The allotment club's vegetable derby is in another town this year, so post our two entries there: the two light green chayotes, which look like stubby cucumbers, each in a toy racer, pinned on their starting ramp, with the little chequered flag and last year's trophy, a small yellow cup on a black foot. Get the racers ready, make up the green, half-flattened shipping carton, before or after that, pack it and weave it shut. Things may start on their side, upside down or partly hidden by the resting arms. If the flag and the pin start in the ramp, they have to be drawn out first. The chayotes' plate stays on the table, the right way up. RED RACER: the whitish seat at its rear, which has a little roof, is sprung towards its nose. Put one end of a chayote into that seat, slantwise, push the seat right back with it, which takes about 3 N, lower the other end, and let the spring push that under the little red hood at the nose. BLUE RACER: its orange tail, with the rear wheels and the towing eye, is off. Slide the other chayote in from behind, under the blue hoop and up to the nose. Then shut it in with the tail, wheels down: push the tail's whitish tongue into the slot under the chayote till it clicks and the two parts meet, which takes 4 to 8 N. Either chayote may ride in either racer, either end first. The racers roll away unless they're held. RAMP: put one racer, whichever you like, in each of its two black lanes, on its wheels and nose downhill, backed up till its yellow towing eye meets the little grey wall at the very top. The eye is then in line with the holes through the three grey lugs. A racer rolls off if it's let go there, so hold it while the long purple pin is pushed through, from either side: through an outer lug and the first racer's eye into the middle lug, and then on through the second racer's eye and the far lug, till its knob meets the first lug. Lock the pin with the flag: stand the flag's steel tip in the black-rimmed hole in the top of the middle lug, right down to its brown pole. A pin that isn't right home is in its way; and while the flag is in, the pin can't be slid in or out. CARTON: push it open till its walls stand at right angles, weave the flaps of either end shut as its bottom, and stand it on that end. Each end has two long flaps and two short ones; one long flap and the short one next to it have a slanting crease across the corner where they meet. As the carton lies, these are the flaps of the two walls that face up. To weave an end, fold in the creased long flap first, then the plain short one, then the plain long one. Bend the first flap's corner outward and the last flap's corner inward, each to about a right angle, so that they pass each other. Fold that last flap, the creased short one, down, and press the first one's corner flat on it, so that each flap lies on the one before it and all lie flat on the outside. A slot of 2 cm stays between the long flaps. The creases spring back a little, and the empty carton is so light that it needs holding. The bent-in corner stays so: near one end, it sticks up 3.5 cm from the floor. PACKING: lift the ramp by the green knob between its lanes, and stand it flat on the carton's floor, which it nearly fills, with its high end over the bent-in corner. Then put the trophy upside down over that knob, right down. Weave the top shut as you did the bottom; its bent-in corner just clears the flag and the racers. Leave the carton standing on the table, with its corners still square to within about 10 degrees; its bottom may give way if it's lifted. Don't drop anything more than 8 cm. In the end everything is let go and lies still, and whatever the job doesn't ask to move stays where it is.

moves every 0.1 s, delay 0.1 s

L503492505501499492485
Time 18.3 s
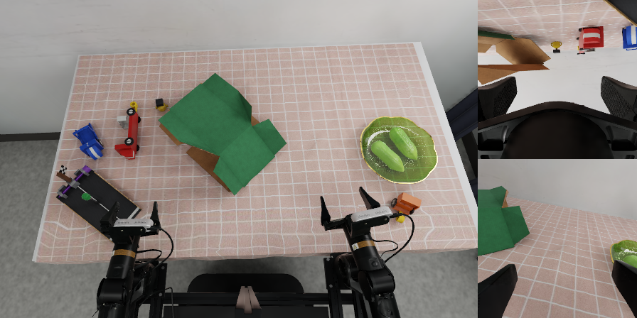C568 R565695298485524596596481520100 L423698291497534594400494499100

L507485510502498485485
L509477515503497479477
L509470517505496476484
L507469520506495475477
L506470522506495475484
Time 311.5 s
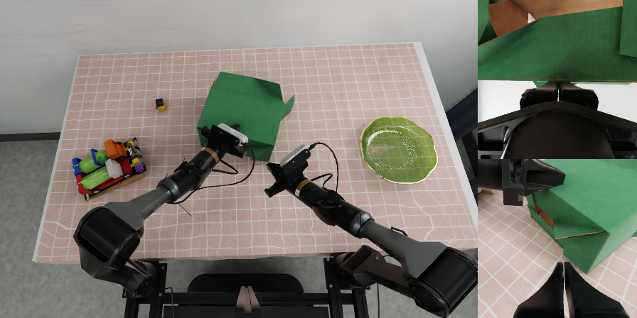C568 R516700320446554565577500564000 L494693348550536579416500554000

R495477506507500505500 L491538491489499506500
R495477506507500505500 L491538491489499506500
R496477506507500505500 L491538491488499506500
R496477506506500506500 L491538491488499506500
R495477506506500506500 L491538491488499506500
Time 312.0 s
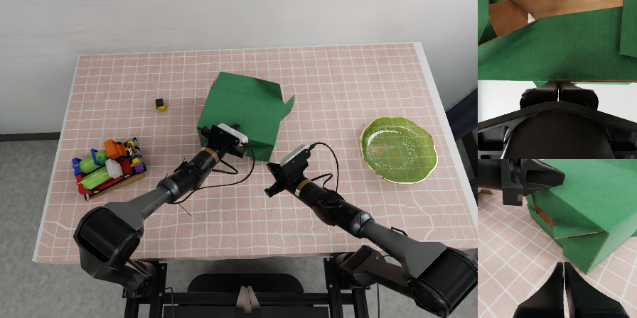C568 R516700320446554565577500564000 L494693348550536579416500554000

R495477506506500506500 L491537491489499506500
R496477507507500505500 L491537491489499506500
R496477506507500505500 L492537491489499506500
R490469515507500505500 L491538491489499506500
R485462523507499505500 L491538491489499506500
R480460530507499505500 L491538491488499506500
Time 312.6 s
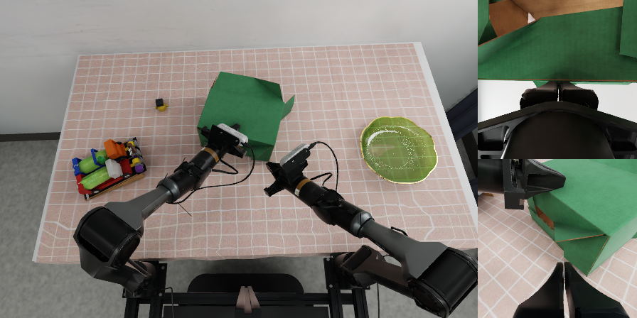C568 R515698321445553565577501564000 L494693348550536579416500554000

R479465532505499504500 L491538491488499507500
R477478532505499504500 L491538491488499506500
R476488532504500504500 L491537491489499506500
R484496517505500504500 L491537491489499506500
R493497504506500505500 L491537491489499506500
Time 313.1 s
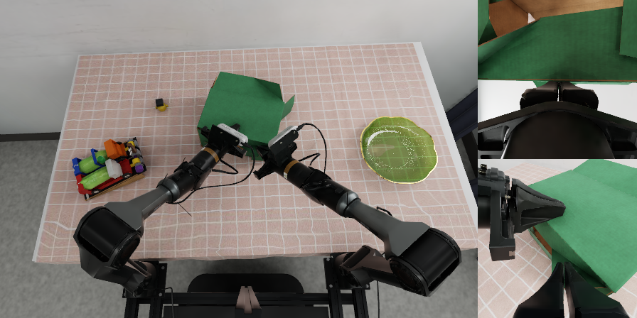C568 R508696332445553564576500565000 L494693348550536579416500554000

R500499499506500505500 L491538491489499506500
R505504499506500505500 L491538491489499506500
R507505507506499504500 L491538491489499507500
R509504514506499504500 L491538491488499507500
R508500520506500504500 L491538491489499506500
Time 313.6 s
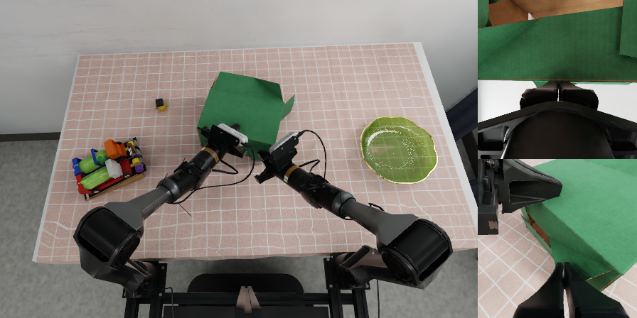C568 R510703331445552565576500565000 L494693348550536579416499554000

R507497523505500504500 L491538491489499506500
R504493518505500504500 L491537491489499506500
R503490514504501504500 L491538491488499506500
R500486511504501504500 L491538491488499506500
R500484510504501505500 L491537491488499506500
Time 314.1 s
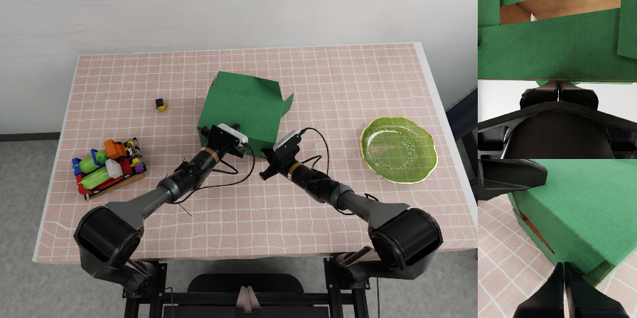C568 R513707335444551565575499566000 L494693348550535579416499554000

R507480497504501505500 L491537491488499506500
R514475485504501505500 L491537491488499506500
R512475486505500504500 L491537491488499506500
R517476486506497505500 L492533492489499506500
R524478485507494505500 L493529493489499506500
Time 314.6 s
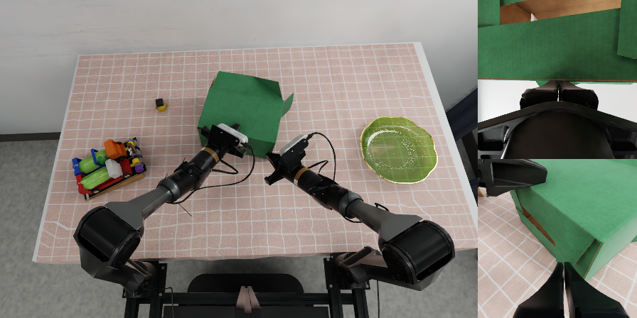C568 R517705330444551565576501565000 L494693348550535579416500554000

R525479485507493506500 L494527493488499506500
R524478482507490507500 L495524495489499506500
R524478483508490508500 L495521496489499506500
R522480483507490508500 L495518496490499505500
R512482486506491506500 L495518496491499505500
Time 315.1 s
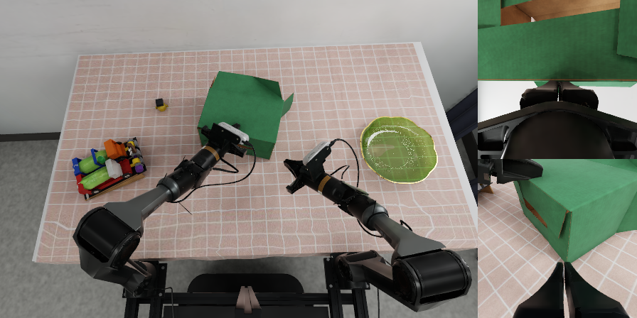C568 R531703323438547562571501570000 L494693348549539578416500554000

R509482489506492505500 L495518495492499504500
R509482490506493505500 L495518495493499504500
R509483491506494505500 L495518495493499504500
R506484491506494504500 L495518495493500504500
R505485493505495504500 L495518495493500503500
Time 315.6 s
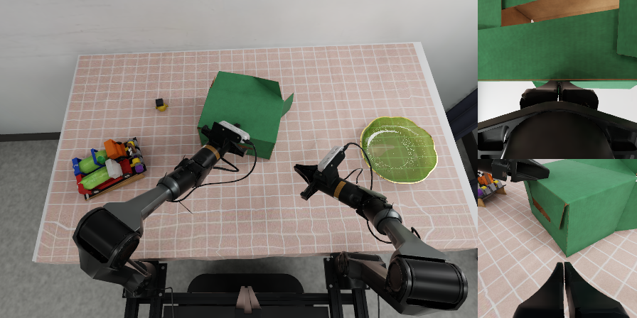C568 R537702319432543559566502575000 L494693349549541577415500553000

R504486494505495503500 L495518495493499503500
R503486494505495503500 L495518495494500504500
R503487494505496503500 L495518495494500504500
R504487494505496503500 L495518495494500504500
R502488495504496503500 L495518495494499504500
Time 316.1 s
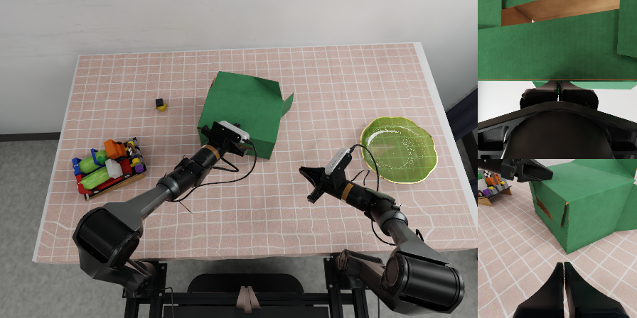C568 R540701317429541557563502577000 L494693349549541577415500553000

R499488497504497503500 L495518495494499504500
R497489498504497502500 L495518495494500504500
R497489500504498502500 L495518495494500503500
R497489500504498502500 L495518495493500503500
R497489500504498502500 L495518495494500504500
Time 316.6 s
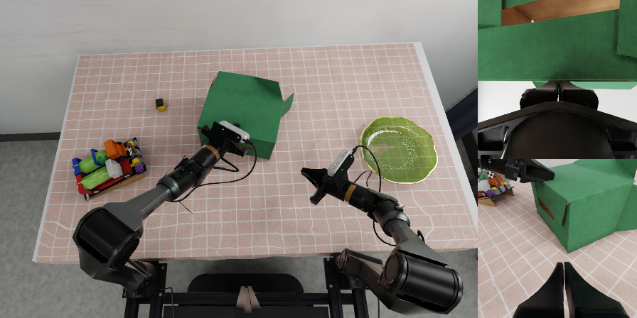C568 R541701316428541556562502578000 L494693349549541577415500553000

R497489500504498502500 L495518495494499504500
R497489500504498502500 L495518495494499504500
R497490500504498502500 L495518495494500504500
R499492501503499501500 L495518495494500503500
R500495501 L495518495494500503500
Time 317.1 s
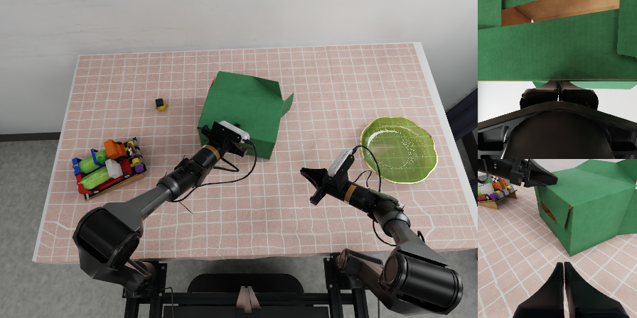C568 R540699316426538556561502579000 L494693349549541577415500553000

R500496502 L495518495494500504500
R500496502 L495518495494499504500
R500496502 L495518495494499504500
R500496502 L495518495494500504500
R500496502 L495518495494500504500
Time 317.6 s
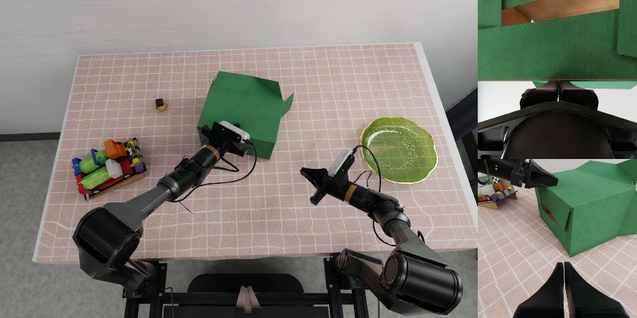C568 R540699316426538556561502579000 L494693349549541577415500553000

R500496502 L495518495494500503500
R500497501 L495518495494500504500
R500498501 L495518495494500504500
L495518495494500504500
L495518495494500504500
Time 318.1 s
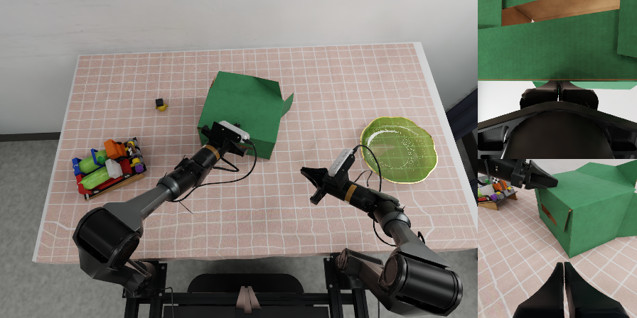C568 R540698316426538556561501579000 L494693349549541577415500553000

L495518495494500504500
L495518495494500504500
L493513485494500504500
L491506476494500503500
L490507466495502503500
L491509463496503502500
L492511462497503502500
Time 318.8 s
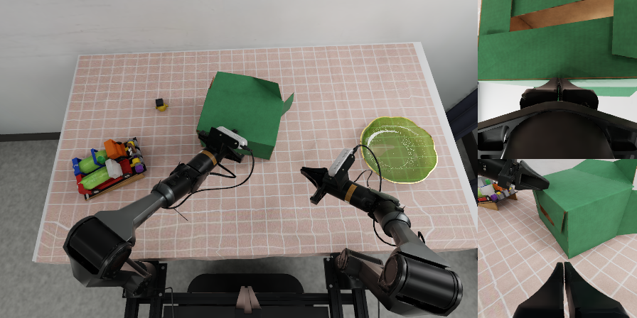C568 R540698316426538556561501579000 L492693342549544575416500555000

L492513462497503501500
L492516462498504502500
L492517463498504501500
L493520465498504501500
L494522466498503501500
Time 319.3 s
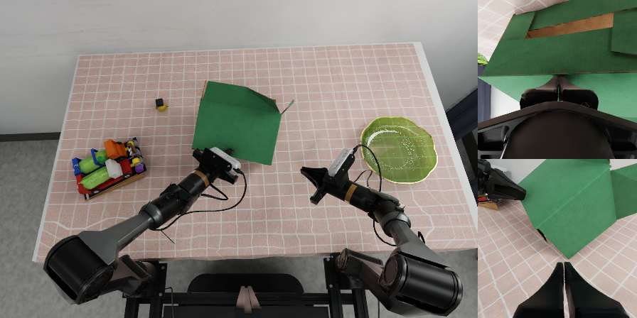C568 R540698316426538556561501579000 L489696327552545572419500559000

L494523468498503501500
L494519471500504500500
L496502473504504497500
L499488473506505495500
L500480472506506495500
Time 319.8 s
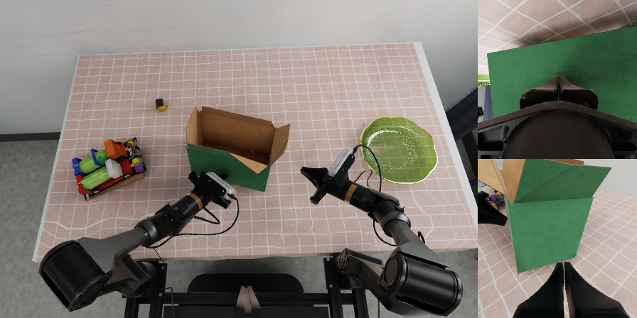C568 R540698316426538556561501579000 L485709312554553565423500563000

L499478472505506495500
L498479471505507496500
L497482469503508497500
L498474476504507497500
L500466483504505496500
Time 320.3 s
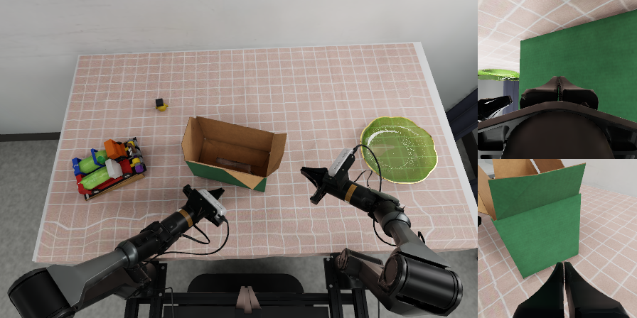C568 R540698316426538556561501579000 L482704300561550562429500570000

L501460489505503495500
L502456492506502494500
L503464497506502494500
L504474500505501495500
L504482502504500495500
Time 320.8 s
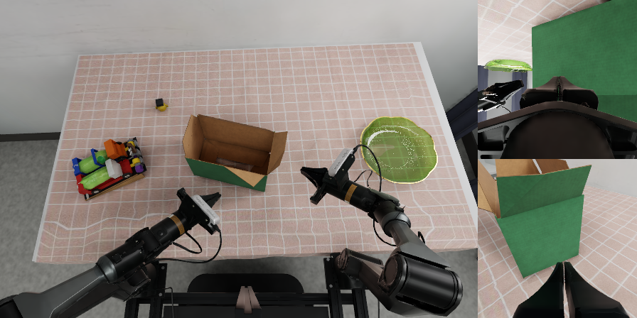C568 R540698316426538556561501579000 L481695295564547560431500573000

L504483502504500496500
L504483503504501496500
L504483503504501496500
L505483503504500495500
L505483503504500495500
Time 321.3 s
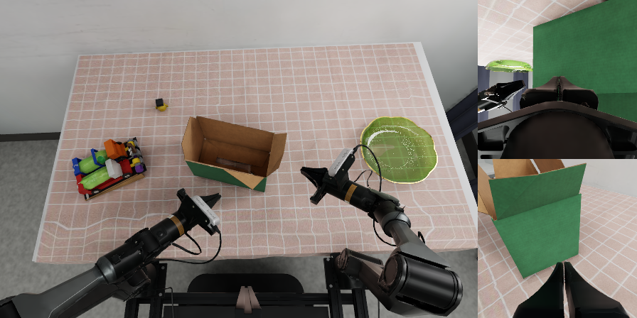C568 R540698316426538556561501579000 L481695295564548560432500573000

L504482504504500495500
L504483504504500495500
L504483504504500495500
L504483504504500496500
L504482504504500496500
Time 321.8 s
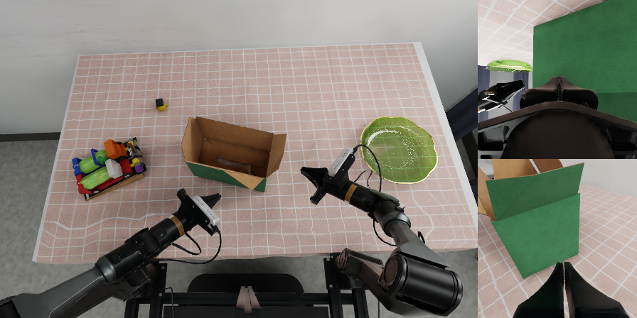C568 R540698316426538556561501579000 L481695294565548560432500573000

L504483504504500496500
L504483504505500496500
L504483504505500496500
L504483504505500495500
L504483504504500495500
